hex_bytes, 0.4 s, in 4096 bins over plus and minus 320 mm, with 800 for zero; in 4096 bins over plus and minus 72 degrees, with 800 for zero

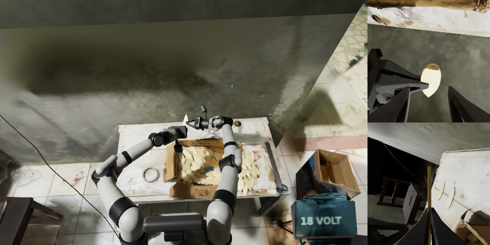R 0 1087 749, -92 27 27, 35 88 33, 2. L -30 1071 690, 34 68 65, -94 31 17, 44. Camera 1332, -2 82 57, 100 2 0

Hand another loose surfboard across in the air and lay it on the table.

800800800800800800FFF8067FC84F81480380D816
